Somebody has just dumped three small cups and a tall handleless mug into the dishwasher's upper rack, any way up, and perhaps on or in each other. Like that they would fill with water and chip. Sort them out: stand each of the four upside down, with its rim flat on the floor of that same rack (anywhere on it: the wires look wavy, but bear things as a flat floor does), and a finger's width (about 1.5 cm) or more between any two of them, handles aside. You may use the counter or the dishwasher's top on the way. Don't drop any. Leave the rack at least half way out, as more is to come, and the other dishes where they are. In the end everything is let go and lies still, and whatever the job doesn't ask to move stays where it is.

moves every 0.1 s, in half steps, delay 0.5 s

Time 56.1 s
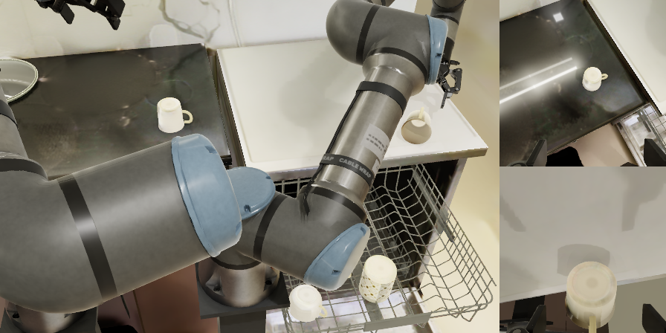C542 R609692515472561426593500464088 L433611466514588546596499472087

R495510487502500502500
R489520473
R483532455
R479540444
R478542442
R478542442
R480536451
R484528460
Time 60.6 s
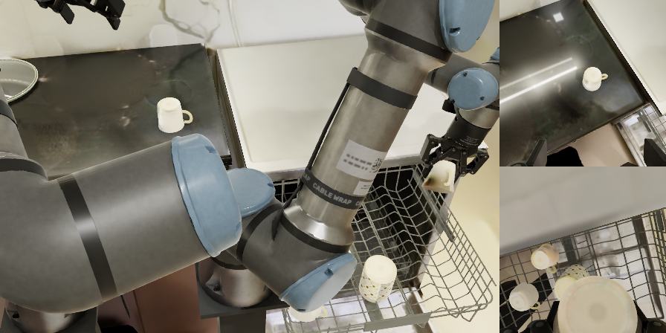C542 R611716468478597506597523493064 L433611466514588546596499472087

R478698553563490481490
R480688555552492485490
R482658543537494488490
R485630532526496491490
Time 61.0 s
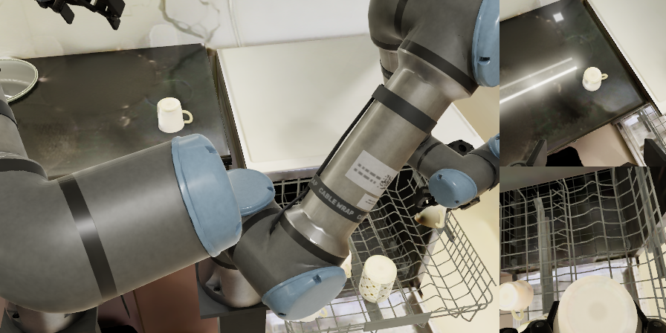C542 R611741469484588544599513508064 L433611466514588546596499472087

R488588518515498495490
R492554510509498498490
R493530505
R495516503
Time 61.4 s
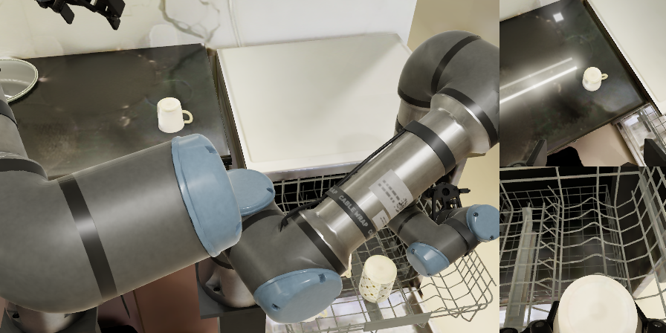C542 R610764476488575565599503514064 L433611466514588546596499472087

R496508501
R498506500
R498504500
hold
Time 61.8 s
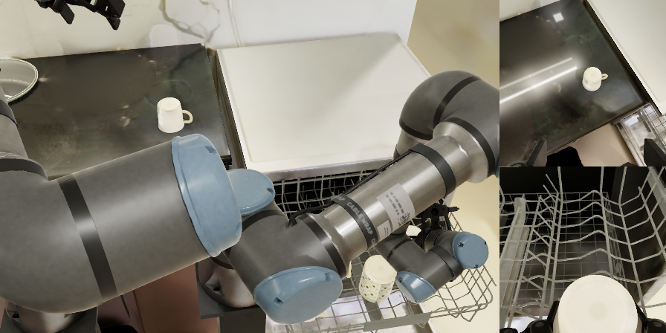C542 R609774478489571570599500515064 L433611466514588546596499472087

hold
hold
hold
hold
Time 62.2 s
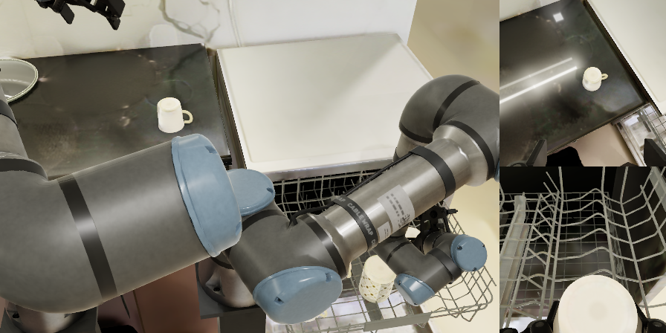C542 R608775478489571570599500515064 L433611466514588546596499472087

R500508500
R500518498
R500524498
R500526498
R500524500
R500520500
R500514500
R500510500
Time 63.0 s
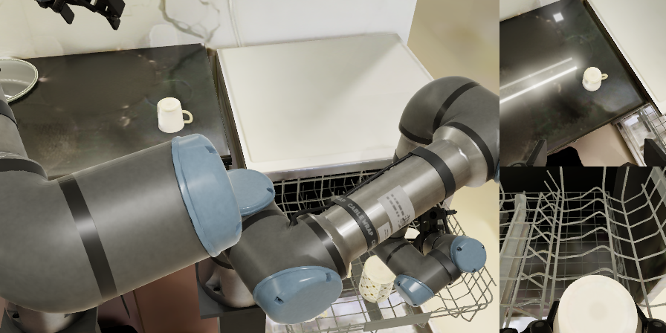C542 R608777478489571570599500516064 L433611466514588546596499472087

R500506500
hold
hold
hold
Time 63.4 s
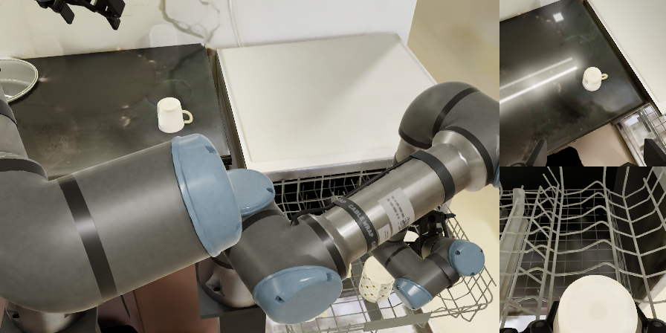C542 R608779478489571570599500516064 L433611466514588546596499472087

hold
R500500500500502500524
R500500500500502500524
R501486494500502500524
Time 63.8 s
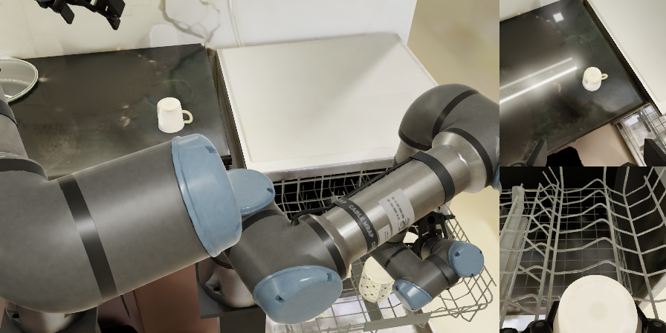C542 R608780478489571570599500516064 L433611466514588546596499472087

R503472488500500500524
R503448478500500500524
R506426471500500500510
R497400456491496496500
R488380444482492490500
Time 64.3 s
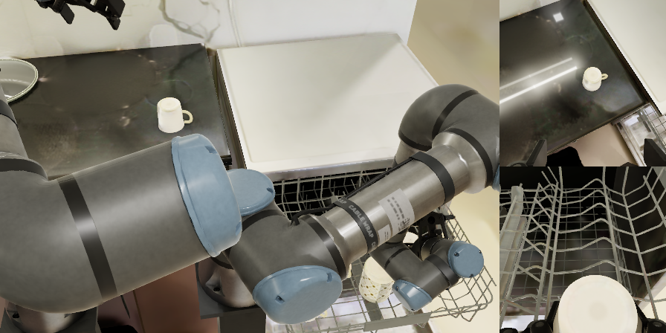C542 R608780478490571570599500515064 L433611466514588546596499472087

R462368428459482481500
R441360415441474471500
R416360408423464467500
R399362400412456464500
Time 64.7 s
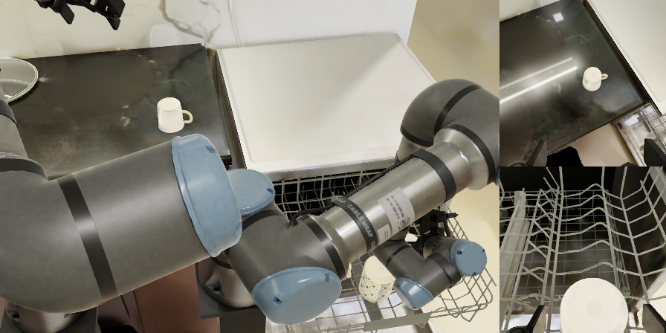C542 R609774475489571570599500515088 L433611466514588546596499472087

R387366400409454468500
R381368398410452470500
R385376409423458477500
R391384419436464482500
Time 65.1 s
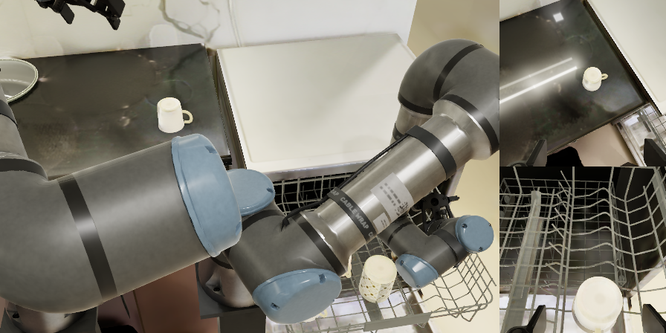C542 R604758467491583555597495523088 L433611466514588546596499472087

R411404438457476489500
R428422454473484494500
R451448469484492497500
R471468481492496498500
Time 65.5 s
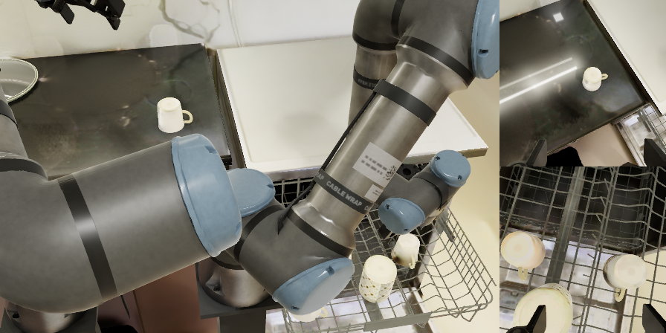C542 R591743456496598520590495542088 L433611466514588546596499472087

R484482490
R491490494
R495494497
R497496497
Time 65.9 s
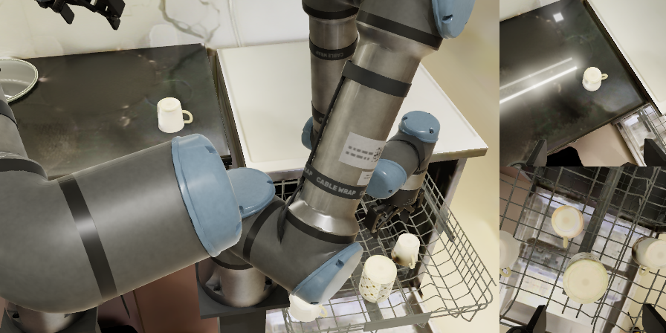C542 R581731449500600502586499551088 L433611466514588546596499472087

hold
hold
hold
hold
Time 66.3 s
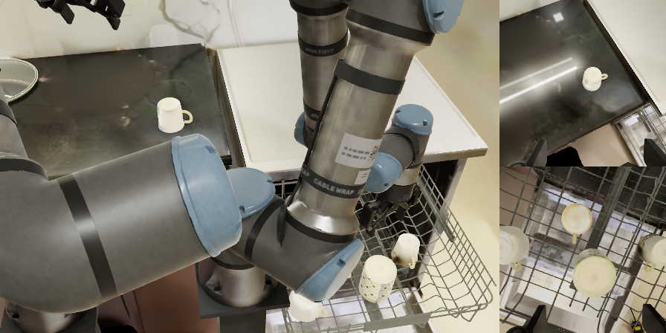C542 R579729448500600501585500552088 L433611466514588546596499472087

hold
hold
hold
hold
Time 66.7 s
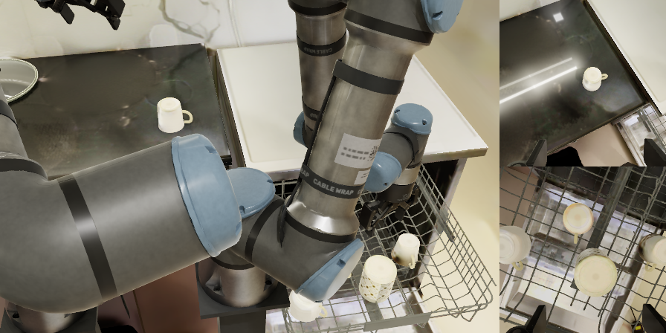C542 R578729448500600500585500552088 L433611466514588546596499472087

hold
hold
hold
hold
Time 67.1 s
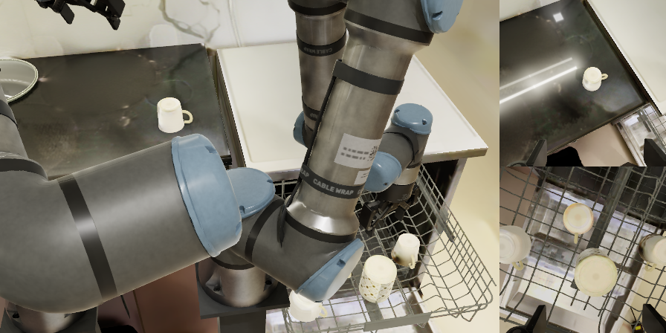C542 R578729448500600500585500552088 L433611466514588546596499472087

hold
hold
hold
hold
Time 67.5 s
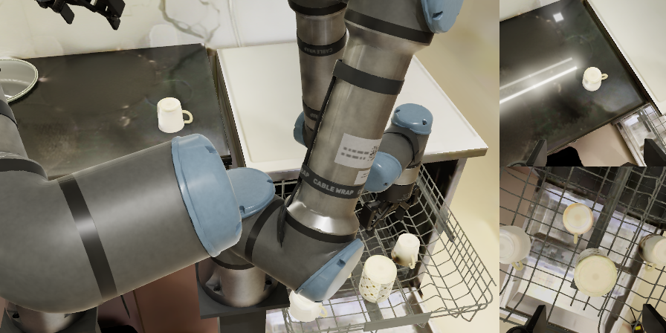C542 R578729448500600500585500552088 L433611466514588546596499472087

done
